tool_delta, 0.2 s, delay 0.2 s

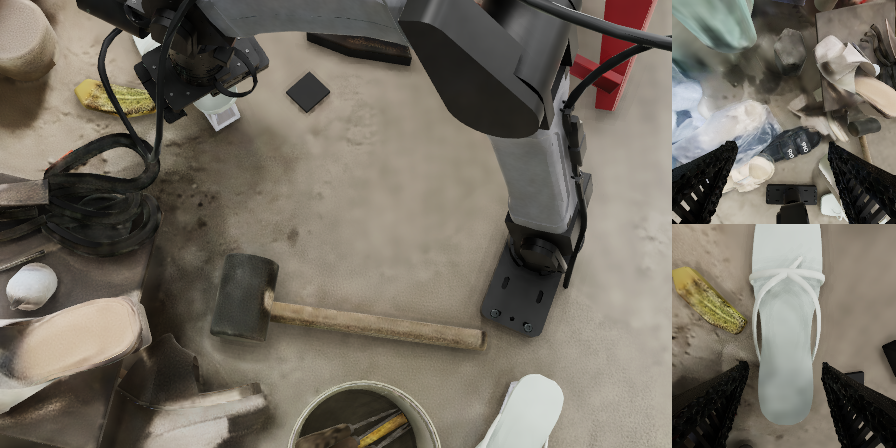R -138 705 354, -12 97 19, 83 0 55, 78. L -208 449 -178, -44 88 19, 38 -1 92, 94. Camera 761, 1 97 26, 100 -1 0

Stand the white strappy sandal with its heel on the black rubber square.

R493502506499497499501 L500500500
